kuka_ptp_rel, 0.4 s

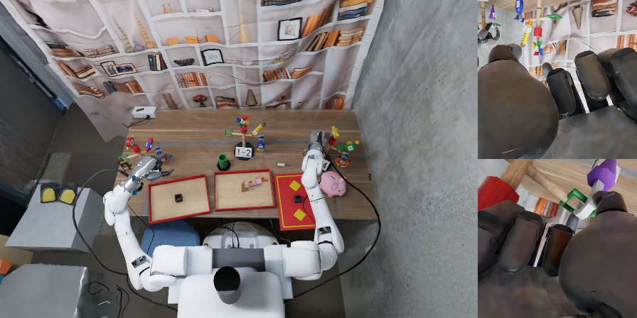R joints -46 -35 -8 -109 -75 -31 46, 644 -403 202, 31 -19 -93, -77 53 -36, 29, tips -37 -146 233, -36 -183 233, -9 -140 134, 11 -142 126, 27 -153 114. L joints 66 25 -37 -104 1 -39 -50, 448 299 328, 26 -77 -58, 92 2 39, 36, tips -42 146 228, -41 191 229, -13 148 138, 9 151 137, 24 157 120. Camera -110 -33 1416, 47 2 -88, 0 -100 -2

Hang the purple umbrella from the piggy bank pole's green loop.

R: PTP_REL {A1 -0.18, A2 -0.03, A3 0.02, A4 -0.17, A5 -0.13, A6 -0.17, A7 -0.01}
R: GRIP(37.3)
L: GRIP(39.0)
